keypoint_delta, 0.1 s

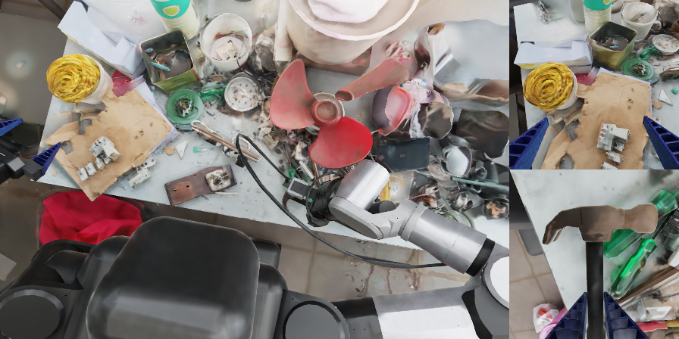R 165 879 -12, -19 98 -8, 44 16 89, 20. L -485 676 153, 42 56 71, 85 1 -52, 103. Camera 932, 0 99 11, 100 0 0

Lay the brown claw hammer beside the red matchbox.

R526501477512503511491497477
